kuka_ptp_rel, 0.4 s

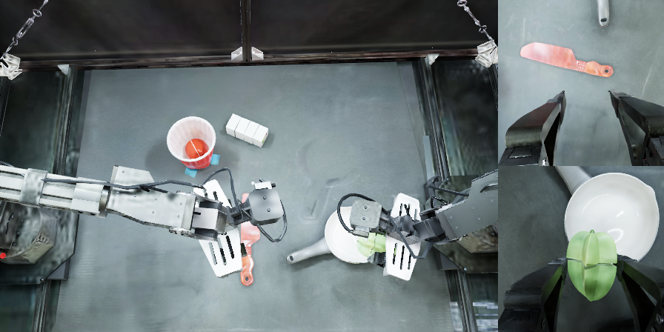R joints 16 -26 59 171 -40 -138, -51 -240 80, 1 31 -95, 95 -30 -9, 45. L joints -7 7 7 5 59 -26, -43 30 161, 3 -29 -96, -96 -27 5, 47. Camera -197 -3 948, 35 0 -94, -2 -100 -1

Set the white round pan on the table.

R: PTP_REL {A1 -7.49, A2 7.72, A3 -0.44, A4 -1.92, A5 7.09, A6 2.17}
R: GRIP(0.0)
L: PTP_REL {A1 0.74, A2 -10.25, A3 7.61, A4 -2.45, A5 2.48, A6 2.84}
L: GRIP(48.4)
